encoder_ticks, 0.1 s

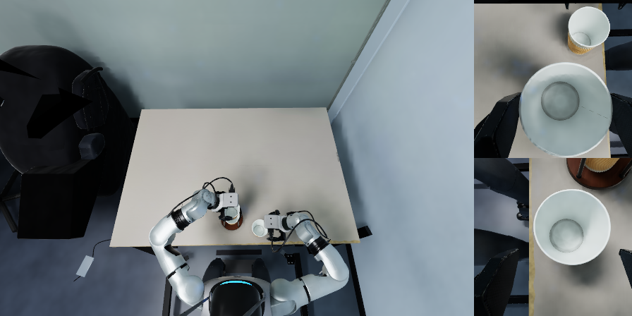R joints -62 -84 60 -16 41 22 62, 237 -117 104, -4 58 -81, 100 5 -2, 81. L joints -94 56 -59 -5 -48 56 -61, 286 36 193, 1 -57 -82, -100 -5 3, 71. Camera 73 -2 1053, 45 3 -89, 6 -100 -1
1338,1095,2731,1870,2513,2301,2748,81,979,2683,1379,1991,1505,2682,1349,71

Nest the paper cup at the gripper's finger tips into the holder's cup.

1345,1146,2752,1863,2492,2331,2696,82,1006,2682,1372,1976,1513,2665,1372,69
